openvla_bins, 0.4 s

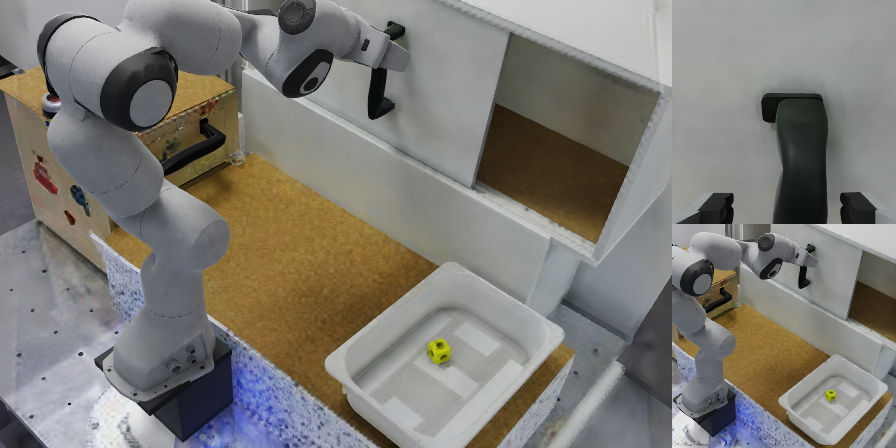R 80 -342 1465, 51 1 86, 76 45 -46, 58. Camera 1181, 6 -76 -65

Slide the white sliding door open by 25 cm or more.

105 126 86 127 128 128 252
